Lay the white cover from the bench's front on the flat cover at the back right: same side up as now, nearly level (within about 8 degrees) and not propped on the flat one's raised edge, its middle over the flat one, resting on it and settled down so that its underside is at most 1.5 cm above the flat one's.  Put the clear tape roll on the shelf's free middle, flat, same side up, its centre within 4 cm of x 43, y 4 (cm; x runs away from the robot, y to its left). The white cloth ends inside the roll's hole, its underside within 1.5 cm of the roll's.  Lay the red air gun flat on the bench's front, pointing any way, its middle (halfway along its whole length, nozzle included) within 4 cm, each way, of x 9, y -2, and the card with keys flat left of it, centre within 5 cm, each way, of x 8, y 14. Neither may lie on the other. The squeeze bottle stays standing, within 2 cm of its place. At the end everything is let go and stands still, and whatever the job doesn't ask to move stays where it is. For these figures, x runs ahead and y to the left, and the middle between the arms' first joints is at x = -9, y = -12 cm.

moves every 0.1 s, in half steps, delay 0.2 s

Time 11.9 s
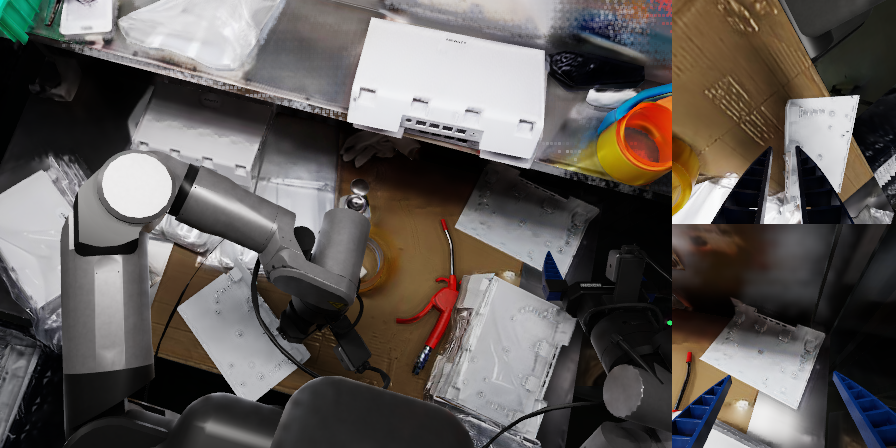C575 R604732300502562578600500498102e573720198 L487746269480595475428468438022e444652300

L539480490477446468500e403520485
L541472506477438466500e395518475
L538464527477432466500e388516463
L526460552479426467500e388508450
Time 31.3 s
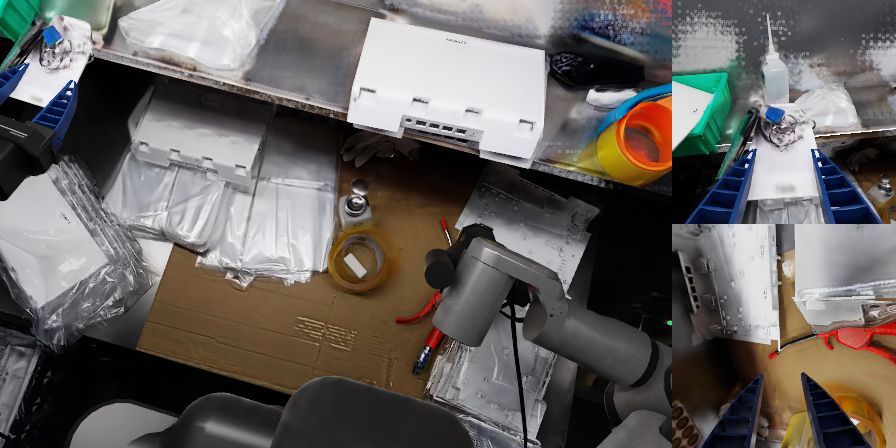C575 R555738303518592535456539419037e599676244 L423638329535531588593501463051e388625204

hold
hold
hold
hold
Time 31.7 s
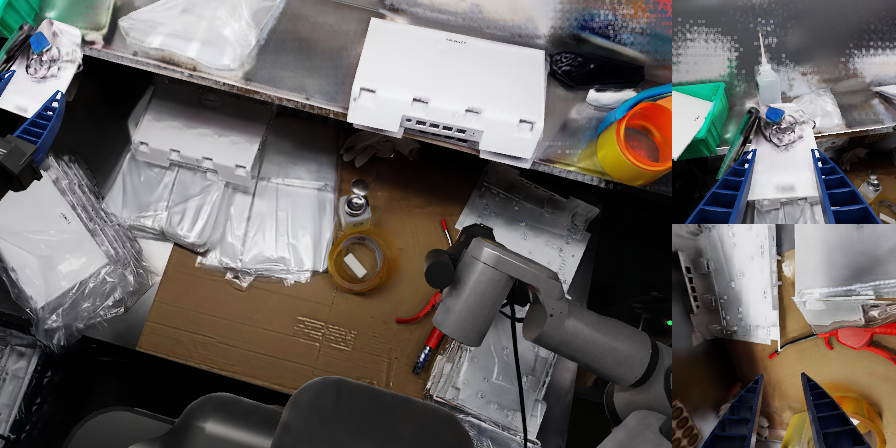C575 R555738303518592535456539419037e599676244 L423633325538528588592501460051e387631200

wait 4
L500504500498502501490e499500503
L503516501496504506490e500494506
L503532503492506512490e500486513
L505550502485510518490e503480518
L504562500482514521490e502474523
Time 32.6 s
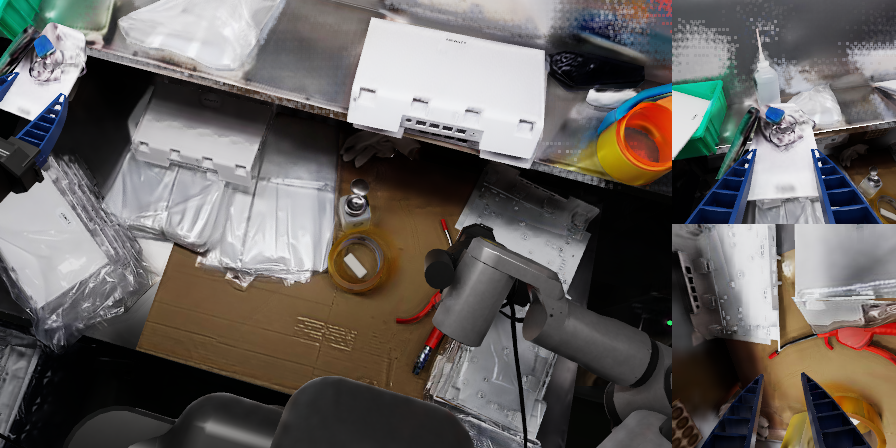C575 R555738303518592535456539419037e599676244 L423636325539531587591503458051e387630201

L507570495479518525490e504470528
L509580490477522525490e506468532
L511584483477528525490e505468537
L511588477475532524490e505468541
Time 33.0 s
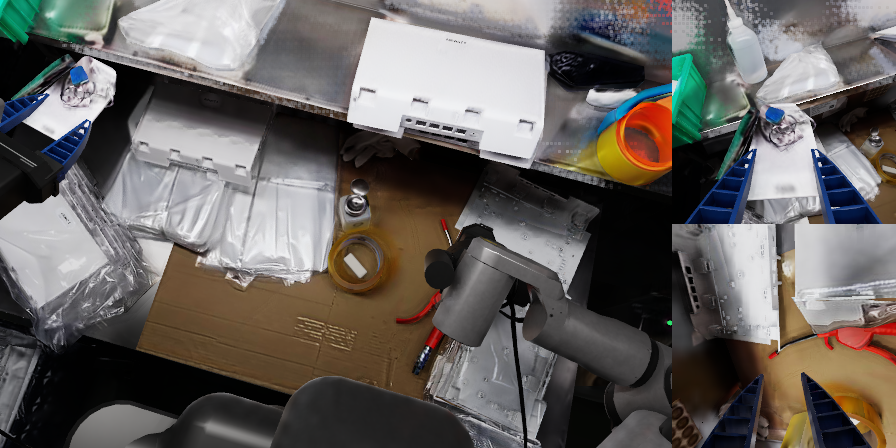C575 R555738303518592535456539419037e599676244 L425649324542549577584511447051e387625206

L510586471474534522490e504470545
L512582464475538520490e505472547
L512576459478540515490e506476549
L513570455480540510490e506480549
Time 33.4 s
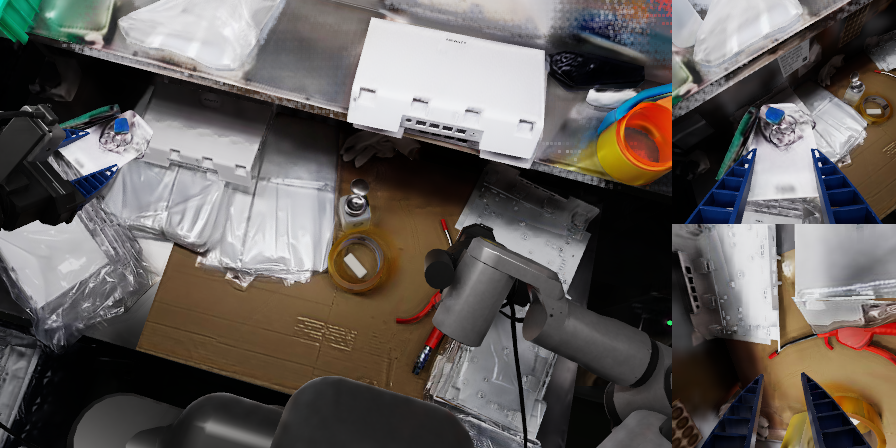C575 R555738303518592535456539419037e599676244 L427667318548568555565514425051e388618214

L512562453481540505490e503484548
L512554453481538501490e503488548
L511544455486536497490e502492546
L510534458490534495490e502496540
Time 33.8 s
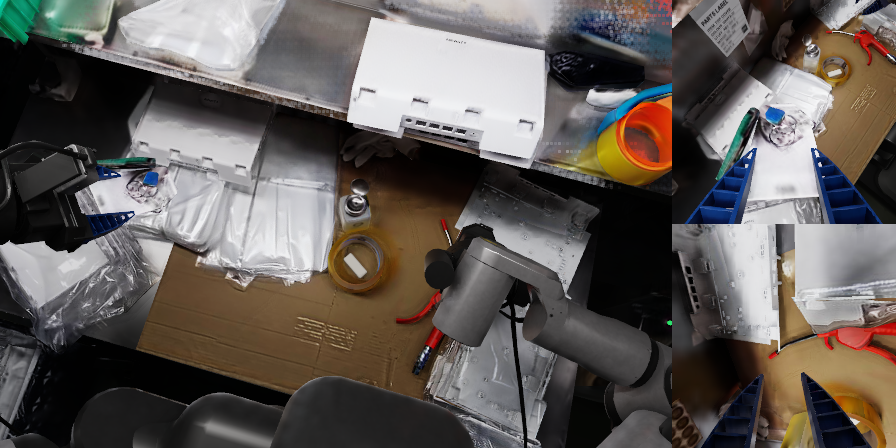C575 R555738303518592535456539419037e599676244 L430681308556577528538506408051e389615224

L509528462491528493490e501498536
L510522469493524492490e501500532
L505516474493518492490e499500526
L504508482495514493490e501502519
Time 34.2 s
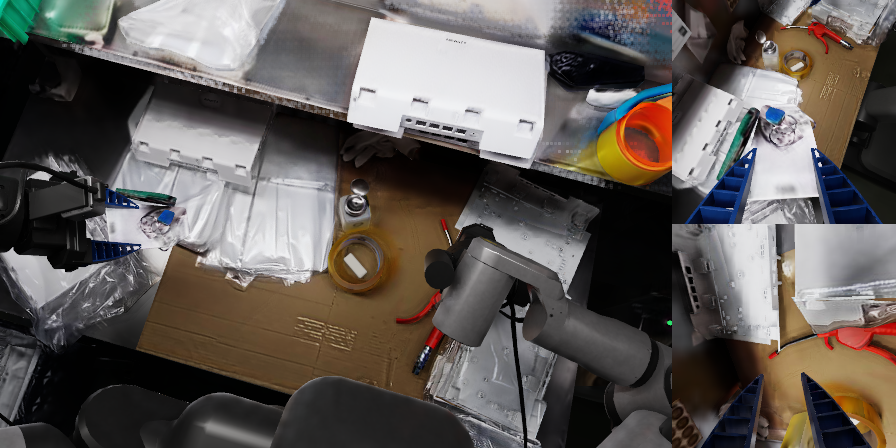C575 R555738303518592535456539419037e599676244 L432687301563577511517499401051e390614231

L503504490499508496490e500500511
Le500500504
hold
hold
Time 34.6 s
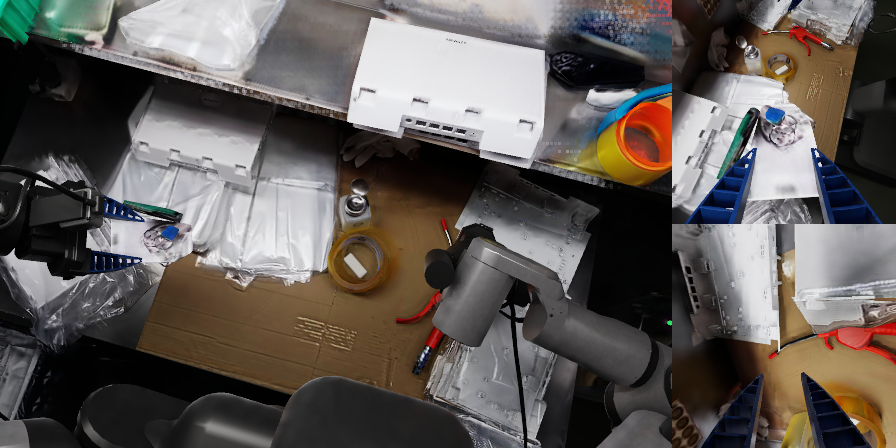C575 R555738303518592535456539419037e599676244 L433690296567574502507496400051e390614235

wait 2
L504504499498502501490e500502504
L507516495496506501490e497504516
L514534491493510503490e496510529
L520552484488516502490e493516543
L529566474485520501490e490526553
